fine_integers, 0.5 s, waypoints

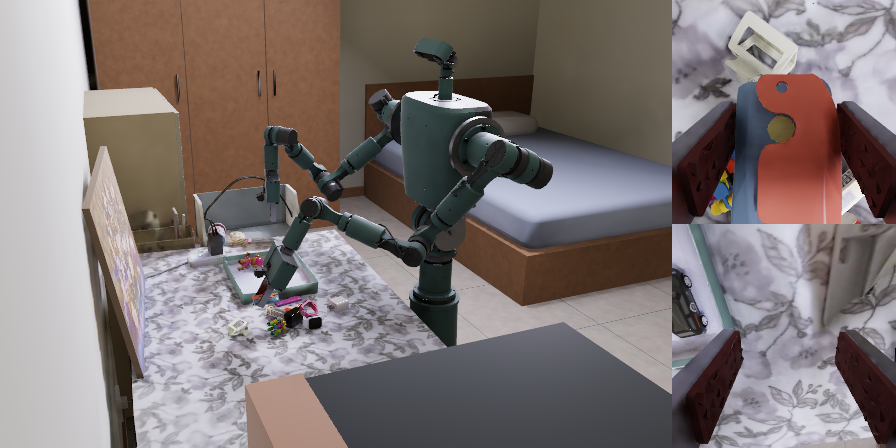R 420 -378 135, 0 -1 -100, -22 -98 1, 43. L 589 118 83, 50 -4 -87, -10 -100 -1, 41. Camera 949 1675 872, -32 -88 -34, -94 35 0
42003,-37797,13480,31162,-3404,44,4269,58899,11828,8270,30160,-1512,8040,4150

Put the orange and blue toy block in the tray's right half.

42015,-37800,13491,31162,-3398,47,4298,58899,11557,9755,30085,-1640,8068,2570
